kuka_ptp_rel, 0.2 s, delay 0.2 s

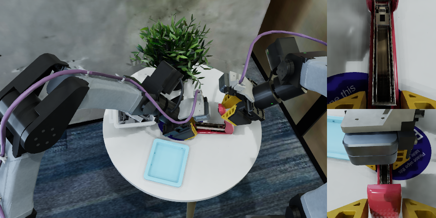R joints 6 89 55 -47 -45 -76, 269 -167 101, 4 71 -70, 100 -8 -2, 25. L joints -46 121 72 -7 32 38, 273 -94 13, -5 -70 -71, -100 6 1, 27. Camera -116 3 718, 54 -2 -84, -1 -100 1

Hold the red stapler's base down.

R: PTP_REL {A1 -3.14, A2 0.77, A3 0.64, A4 -2.66, A5 1.06, A6 -4.30}
R: GRIP(23.6)
L: GRIP(21.2)
